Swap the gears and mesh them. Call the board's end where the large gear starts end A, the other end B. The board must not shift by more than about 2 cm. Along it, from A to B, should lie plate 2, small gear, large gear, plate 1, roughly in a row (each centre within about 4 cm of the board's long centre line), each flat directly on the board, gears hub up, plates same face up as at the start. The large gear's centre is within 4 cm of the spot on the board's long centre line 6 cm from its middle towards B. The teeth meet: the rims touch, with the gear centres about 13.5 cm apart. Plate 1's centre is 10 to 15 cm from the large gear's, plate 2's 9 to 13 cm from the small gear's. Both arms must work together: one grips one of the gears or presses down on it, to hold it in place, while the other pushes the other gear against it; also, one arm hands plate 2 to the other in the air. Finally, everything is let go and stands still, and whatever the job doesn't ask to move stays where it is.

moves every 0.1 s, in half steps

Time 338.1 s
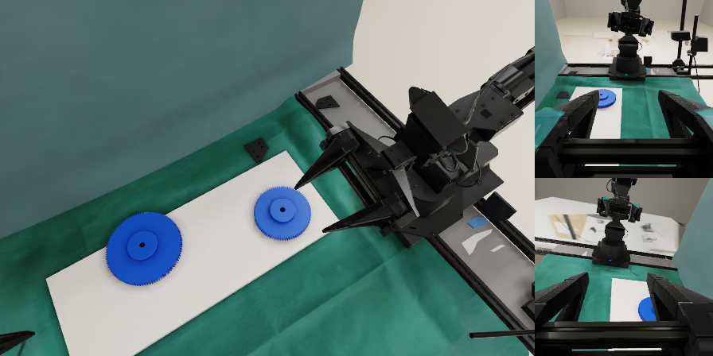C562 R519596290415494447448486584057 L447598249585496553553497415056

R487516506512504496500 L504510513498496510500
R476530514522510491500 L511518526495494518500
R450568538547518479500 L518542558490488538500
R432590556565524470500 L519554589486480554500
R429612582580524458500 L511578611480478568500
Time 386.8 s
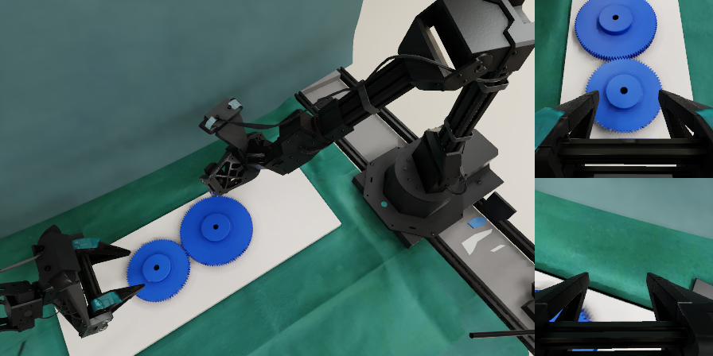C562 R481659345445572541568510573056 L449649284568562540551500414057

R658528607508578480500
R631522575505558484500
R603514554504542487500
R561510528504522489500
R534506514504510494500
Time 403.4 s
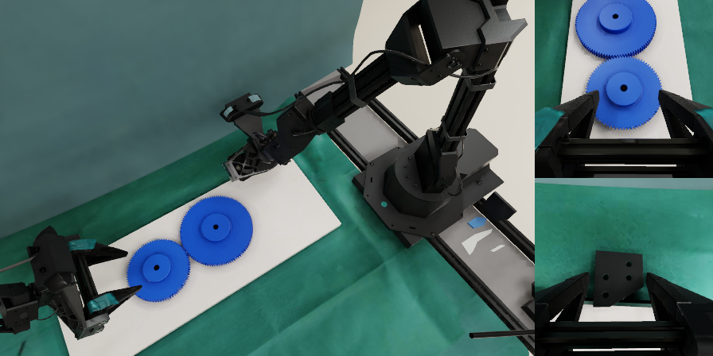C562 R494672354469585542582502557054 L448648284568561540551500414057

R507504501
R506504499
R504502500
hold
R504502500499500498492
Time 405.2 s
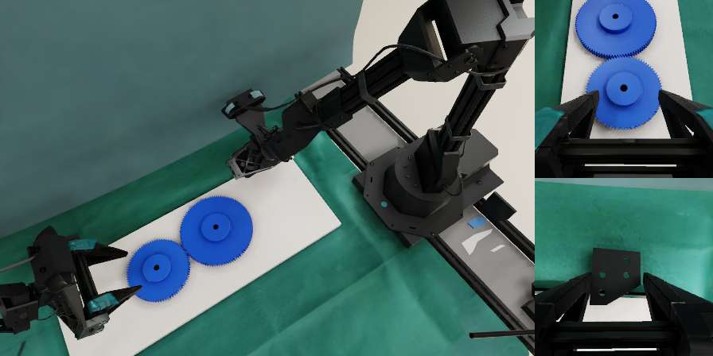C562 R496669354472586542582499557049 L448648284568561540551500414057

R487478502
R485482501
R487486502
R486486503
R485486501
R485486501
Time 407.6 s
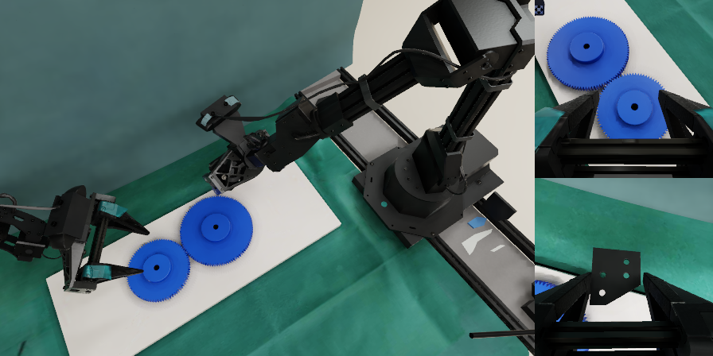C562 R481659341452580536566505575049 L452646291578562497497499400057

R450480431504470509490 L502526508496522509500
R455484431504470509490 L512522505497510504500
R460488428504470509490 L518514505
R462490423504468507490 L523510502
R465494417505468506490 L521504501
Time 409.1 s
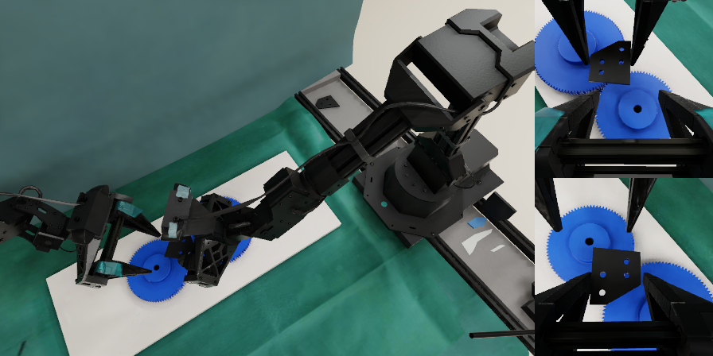C562 R465655296429570506510502600048 L455651292576564491491496400057

R499508471502490499490
R500506482
R501506488
R500504491
R500506491
R501506493
R500504491
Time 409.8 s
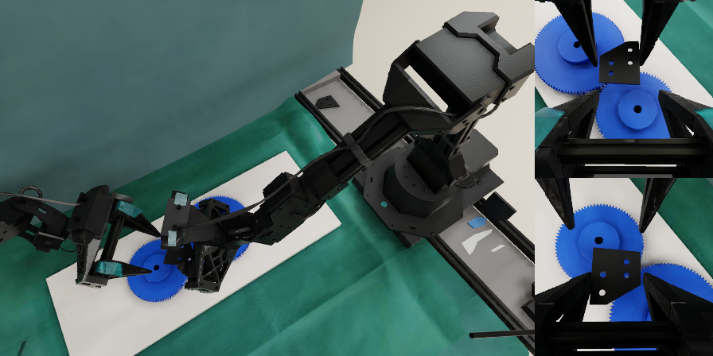C562 R465655293429570504506501600048 L455651292576564491491497400057

R501504493
hold
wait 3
L505502502
L508506503
L513508504
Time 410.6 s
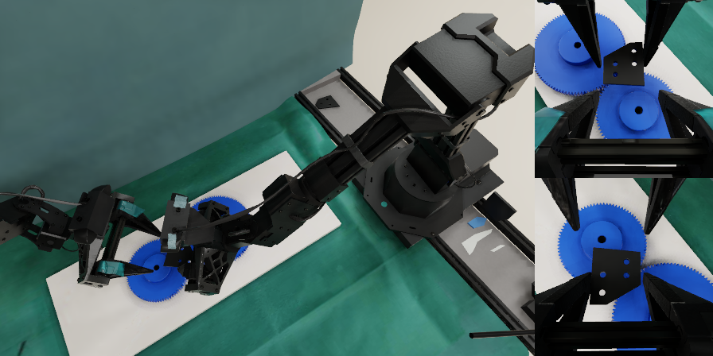C562 R465655292429570503505501600048 L456651292576564491491497400057

L516512505499502498500
L516510505
L514508506
L508504503
L504502500
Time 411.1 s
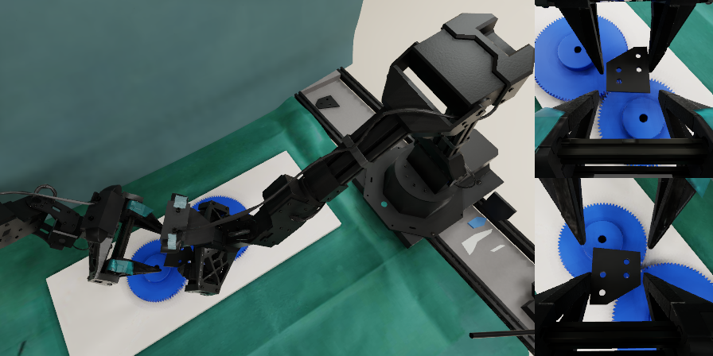C562 R465655292429570503505501600048 L459653293577564490490496401057

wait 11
L502502499
L504504500
L507506501
L513508500
L513508500
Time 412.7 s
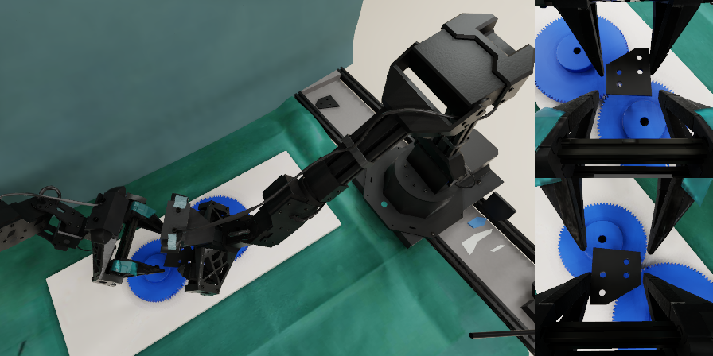C562 R465655292429570503505501600048 L460655293577564490490496401057

L513510498
L507504501
L505502502
L503500501500500500495
L501498502500500500495
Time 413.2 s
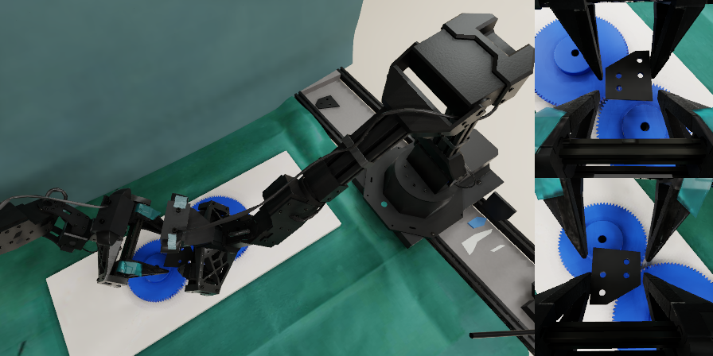C562 R465655292429570503505501600048 L461656293577564490490496401054

hold
hold
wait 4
L500502500500500500493
L500502500500500500493
L502500499500500500495
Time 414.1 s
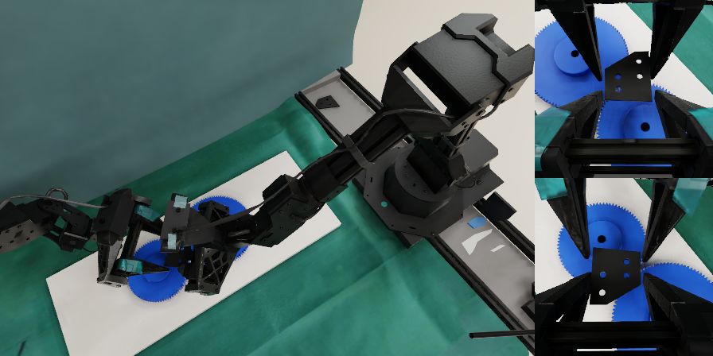C562 R465656292429571503505501600048 L461656293576564490489497401049

hold
hold
hold
L502500499500500500460
L502500499
hold
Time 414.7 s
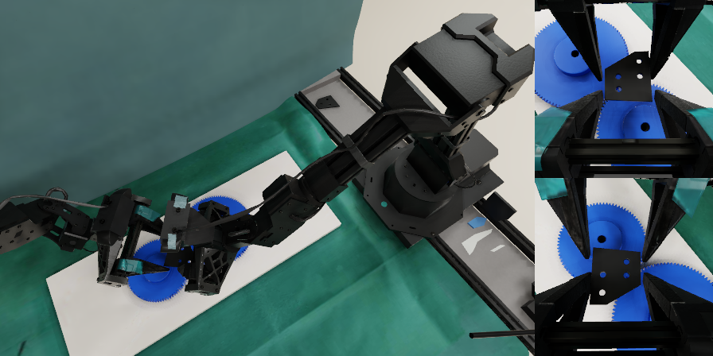C562 R465656292429571503505501600048 L461656293576564490489497401048

hold
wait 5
R500500500501500502514
R500500500501500502509
R502500499500500500507
L496500500
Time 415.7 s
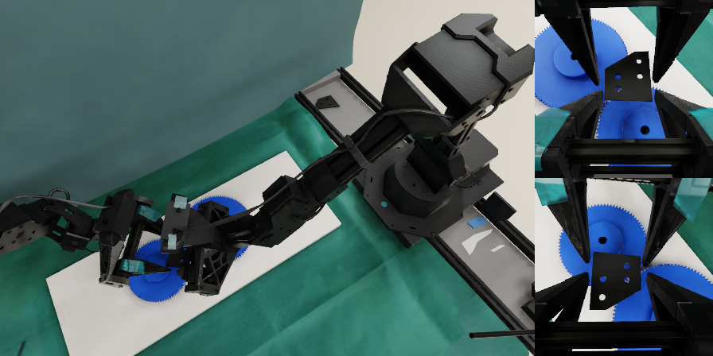C562 R464655292429570503505501600056 L462655292576564489489497401048

L494502501
L494502501
R504496503 L494502501
R507494501 L495500503
R520480499 L496502500
R533464499501498502500 L496502502
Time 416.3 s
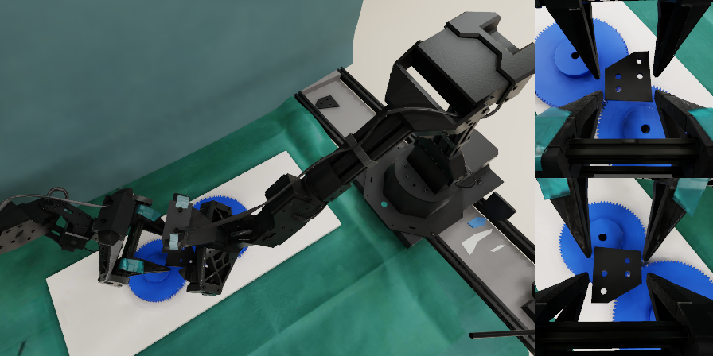C562 R466654292429570503505501600056 L462655293576564490489497401048

R543452505504488503500 L497502499
R549450514504478504500 L495502498
R550464538510466506500 L484500495500494500490
R551480562514458506500 L473500491499490498490
R545496578515462504500 L457496486503484496490
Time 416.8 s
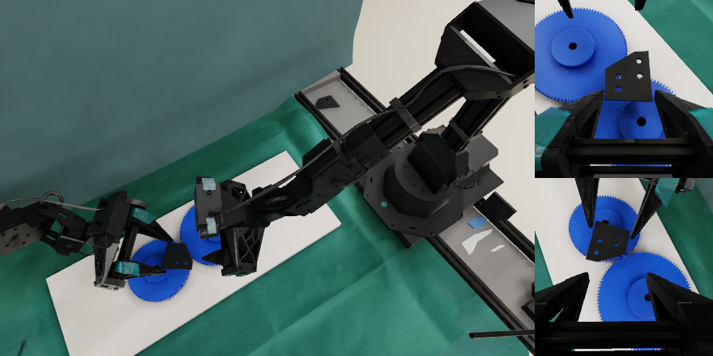C562 R476646297427567491482493598056 L459657292577563492493495400048

R545508578513470500500 L447490484503480496490
R563520609514476493500 L435492477504474498490
R582530647515482490500 L428494471504472498490
R583532662513494487500 L426500463504470500490
R578532653508506485500 L426506459503470501490
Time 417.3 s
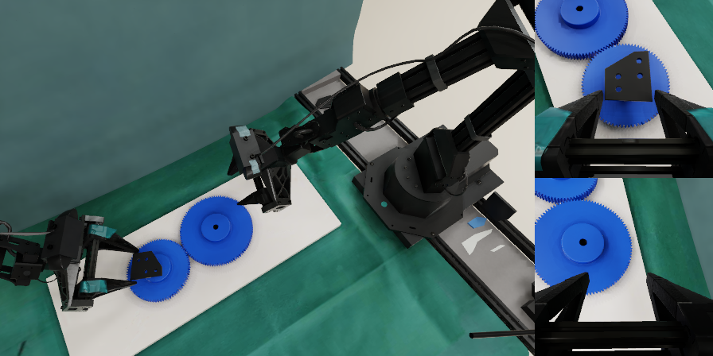C562 R488648322430571488468483593056 L446656287578562507510498401048

R578534635505510484500 L429512452501470502490
R579534633504514485500 L430514450499470503490
R578534631501518484500 L437516449498472505490
R577534623498522483500 L442518451498476505490
R581534618496522482500 L454528452498480505490
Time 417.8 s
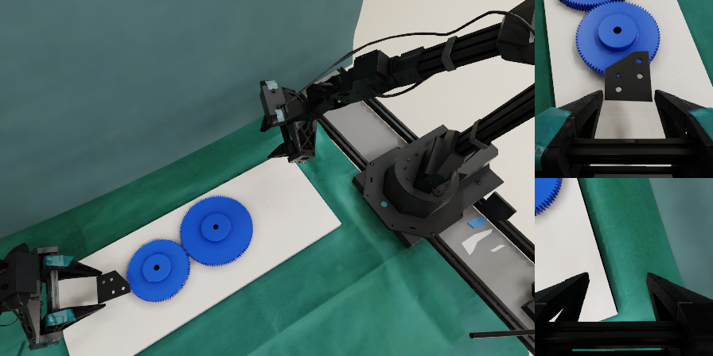C562 R505654354438578499476482595056 L430659277573564525533499406048

R587536620495524480500 L460534455497482504490
R595538618489524479500 L473542464496486502490
R595536616488522479500 L480546474496490502490
R598530616487518482500 L489542483495494503490
R600530616485516483500 L496536487
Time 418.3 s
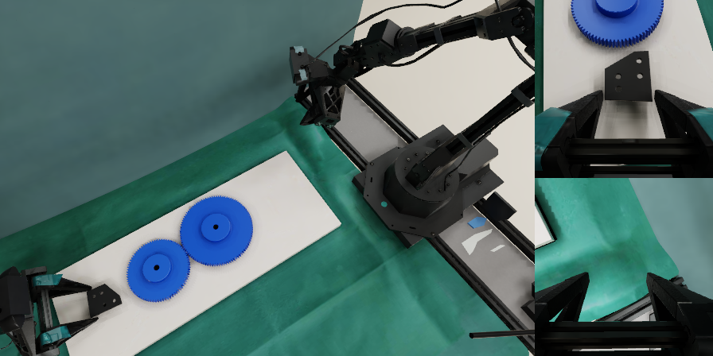C562 R525660380450587503489490599056 L425666273569565531541501409048

R596528604484512486500 L498524487
R594526594485510487500 L500516487
R580520576488506490500 L503512487
R569518562489504492500 L502510486
R541512538491502496500 L503504487
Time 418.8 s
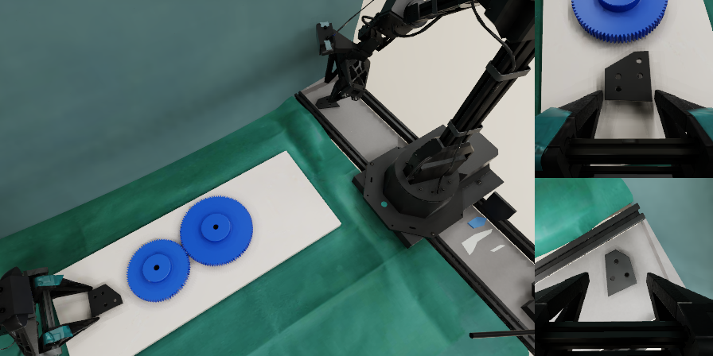C562 R543664399458591499493498600056 L425667273569565532542500409048

R522510518495502498500 L502500486
R508506507 L501476488497504499514
R504506503 L499454489499504498509
R502504504 L494440492502502499508
R503506501 L489438492
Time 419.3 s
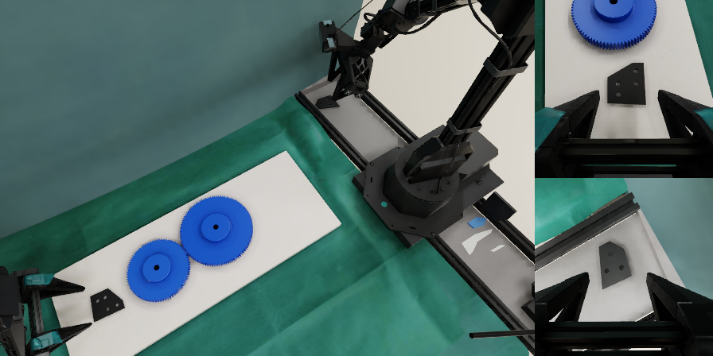C562 R544665400459591498493499600056 L425660270570565530541498409056

R503506501 L488448495
R503504501 L490462498
L494478501
L499490503
L498496505
